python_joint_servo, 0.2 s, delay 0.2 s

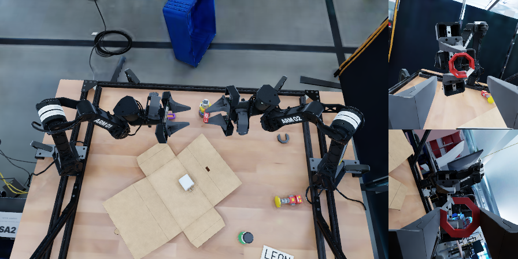R joints -35 110 46 75 -54 -63, 152 -26 208, -30 95 10, 33 0 94, 44. L joints 32 106 32 84 30 -20, 153 45 195, 2 -99 15, -97 1 25, 61. Camera -224 7 992, 38 1 -92, 5 -100 1
right.servo_j([-0.610, 1.923, 0.798, 1.318, -0.948, -1.098])
right.gripper.move(0.044)
left.servo_j([0.556, 1.843, 0.561, 1.473, 0.518, -0.347])
left.gripper.move(0.061)

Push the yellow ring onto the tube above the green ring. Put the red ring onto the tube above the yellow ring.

right.servo_j([-0.582, 1.881, 0.723, 1.305, -0.774, -0.984])
right.gripper.move(0.000)
left.servo_j([0.735, 1.956, 0.662, 1.330, 0.784, -0.170])
left.gripper.move(0.062)
